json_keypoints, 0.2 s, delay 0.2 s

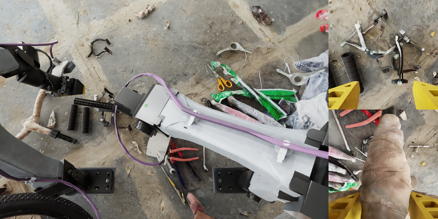R 168 -12 276, 5 -12 -99, 24 96 -11, 44. L 320 343 185, 4 -37 -93, -5 -93 37, 52. Camera 84 0 799, 26 0 -97, 0 -100 0
{"right": {"points": [161.8, 3.4, 395.0, 160.3, -42.5, 279.5, 175.9, 19.3, 272.6]}, "left": {"points": [315.3, 387.6, 296.2, 318.6, 309.5, 198.4, 322.4, 376.0, 171.7]}}

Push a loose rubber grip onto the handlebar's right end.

{"right": {"points": [161.9, 3.3, 395.0, 166.0, -21.5, 277.2, 170.9, -2.1, 275.0]}, "left": {"points": [281.6, 408.7, 249.9, 285.3, 344.7, 143.0, 281.8, 409.3, 125.3]}}
